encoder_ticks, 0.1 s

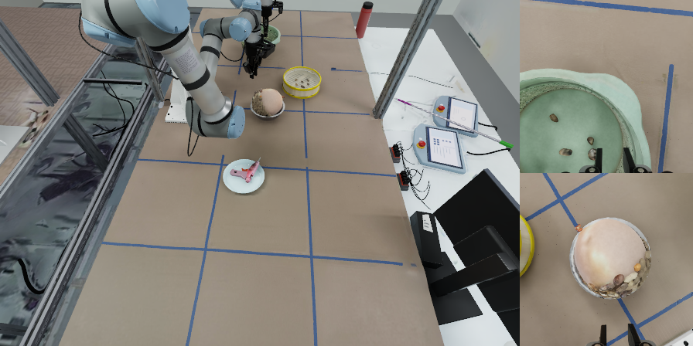R joints 22 -37 107 -119 105 105, 322 8 211, 0 0 -100, -51 -86 0, 27. L joints -49 -78 -122 -105 -122 -56, 358 520 152, 0 2 -100, 7 -100 -2, 26. Camera 422 -1139 995, -3 58 -82, 100 6 0
2300,1629,3266,695,3239,3240,27,1488,1163,663,858,663,1416,26

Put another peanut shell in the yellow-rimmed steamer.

2300,1629,3266,695,3239,3240,28,1591,1215,775,641,721,1317,26
